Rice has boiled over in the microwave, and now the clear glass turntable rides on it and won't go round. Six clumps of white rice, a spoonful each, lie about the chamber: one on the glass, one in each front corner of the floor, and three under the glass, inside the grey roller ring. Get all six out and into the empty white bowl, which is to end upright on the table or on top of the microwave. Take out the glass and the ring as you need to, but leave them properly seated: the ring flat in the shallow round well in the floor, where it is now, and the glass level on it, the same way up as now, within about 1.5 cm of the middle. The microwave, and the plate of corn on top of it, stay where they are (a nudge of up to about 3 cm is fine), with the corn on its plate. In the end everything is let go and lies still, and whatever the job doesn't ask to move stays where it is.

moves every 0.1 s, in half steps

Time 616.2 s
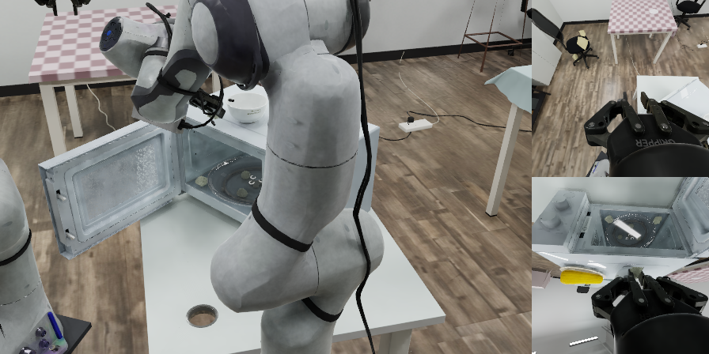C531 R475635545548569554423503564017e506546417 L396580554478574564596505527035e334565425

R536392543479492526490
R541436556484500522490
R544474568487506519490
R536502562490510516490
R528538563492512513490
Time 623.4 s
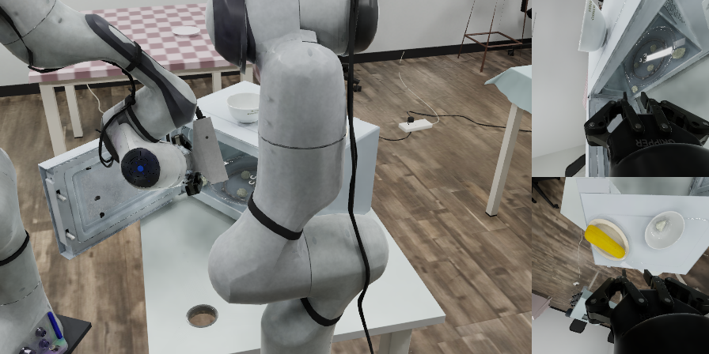C531 R515608561531594515425515564044e509549431 L463664536518546587525583450035e382545451

L555550481509528514500
L565554486509530516500
L575554493512532517500
L571544499510528513500
L578548507513528515500
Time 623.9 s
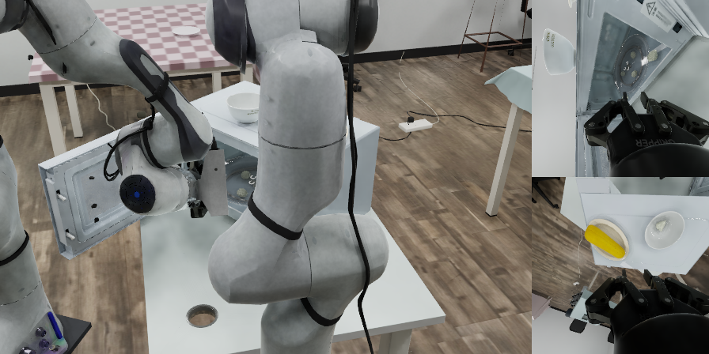C531 R515608561531594515425515564044e509549431 L471676533529547584505586450035e396546456

L580544515515530514500
L577538518515528514500
L572532522514524512500
L566524523513520508500
L560514523514516506500
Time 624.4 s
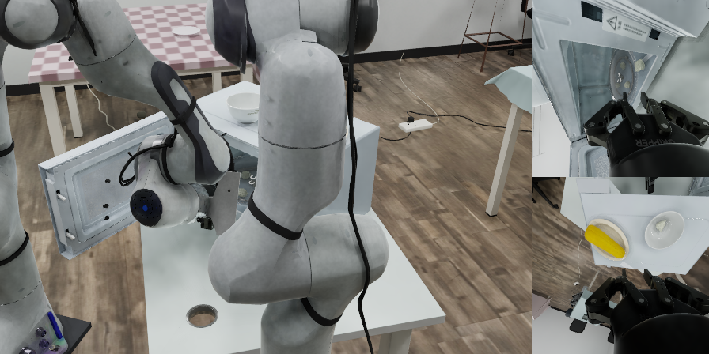C531 R515608561531594515425515564044e509549431 L480686535537546581489589455035e411551461

L552506519514514504500
L547500517511512503500
L542496514511512501500
L540492513511510501500
L536490516511510501500
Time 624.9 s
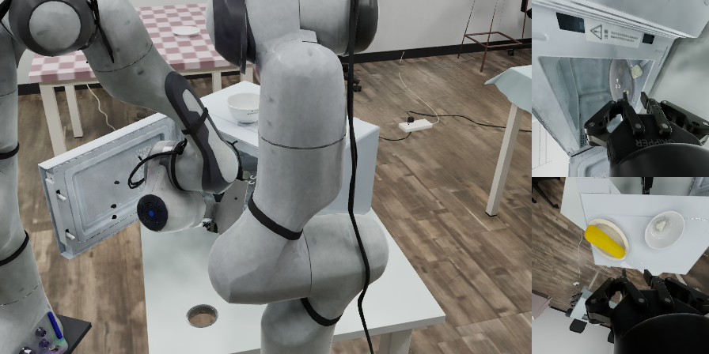C531 R515608561531594515425515564044e509549431 L484689537540545580483589459035e417554463

L536490516511508501500
L534490516511508501500
L529488514511506501500
L524484511508506500500
L522482510508504500500
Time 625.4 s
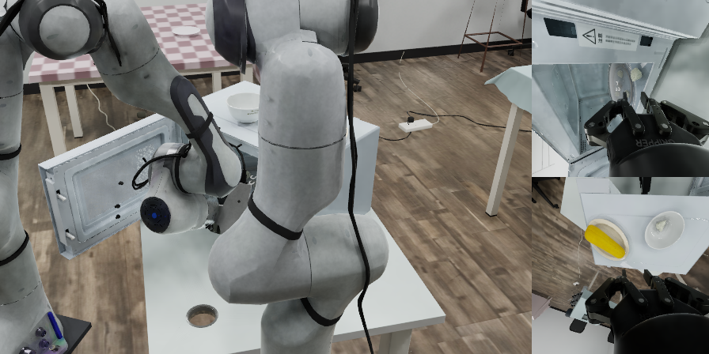C531 R515608561531594515425514564044e509549431 L486691538541544580481590460035e419555464

L521480508508504500500
L521478508508504500500
L518482505506504500500
L513488502
L506492500
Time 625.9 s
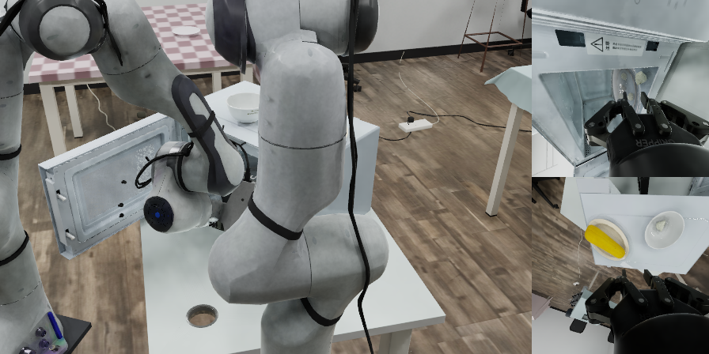C531 R515608561531594515425514564044e509549431 L489688539543541580480591463035e419555464

L500496500
L496498501
L494498502
L494498502
L496498501
hold
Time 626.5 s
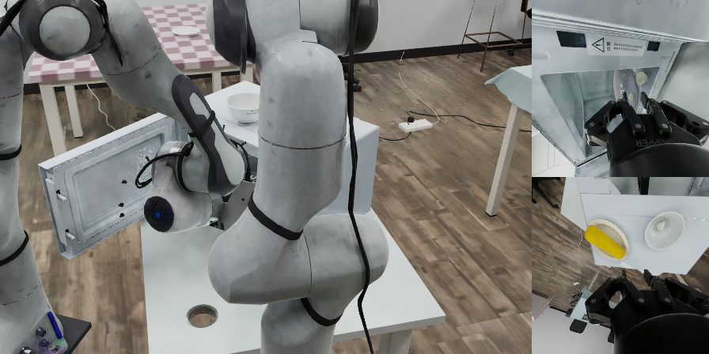C531 R515608561531594515425514564044e509549431 L489688540543541580480591464035e419555464

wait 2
L501504502
L502508506
L502508508
L502514508
L502520508
L504524507
